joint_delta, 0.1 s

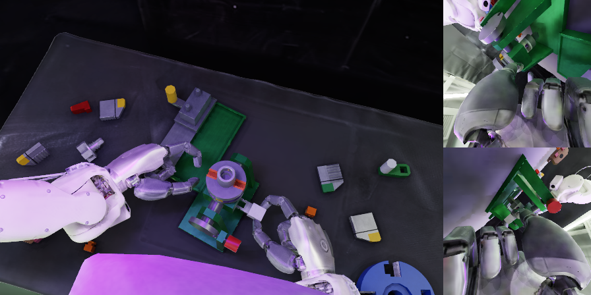R joints 30 -51 15 107 -95 -41 -18, 366 -30 65, 31 83 -46, -93 37 4, 19, tips -42 -81 196, -41 -110 199, -21 -75 99, -2 -79 92, 15 -87 82. L joints 86 -59 -37 105 -51 -37 12, 410 108 114, 11 -85 -51, 98 18 -8, 22, tips -44 81 196, -43 111 197, -20 75 102, 0 77 96, 19 83 84. Camera 187 3 796, 38 9 -92, 24 -97 0

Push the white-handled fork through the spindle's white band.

R503506499497499500499481t500501500l500500500 L500500500500500500500502i500500500m500500500r500500500
